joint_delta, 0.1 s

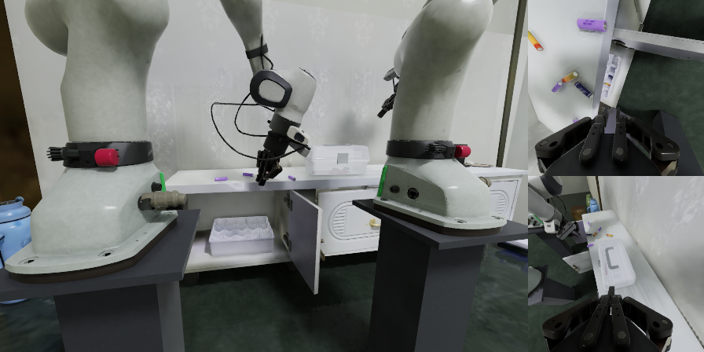R joints -122 29 83 -120 7 110 -112, 427 -552 588, 19 59 -79, 95 -31 0, 0. L joints -38 18 -17 -142 51 140 -29, 293 -2 348, 28 32 -91, -89 -27 -36, 20. Camera -405 121 498, 96 -19 -19, -19 -98 0

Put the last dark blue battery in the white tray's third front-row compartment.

R500500500500500500500499 L540445499481389541457501
